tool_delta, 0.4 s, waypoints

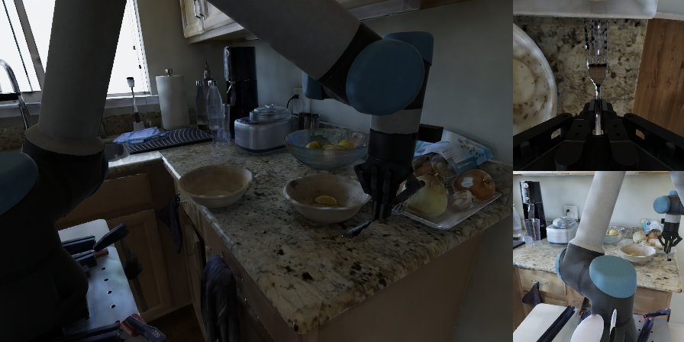R 230 268 469, -1 100 -1, 56 0 -83, 6. Camera 350, -1 36 93, 100 4 0

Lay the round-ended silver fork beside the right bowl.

R501502551500500500494
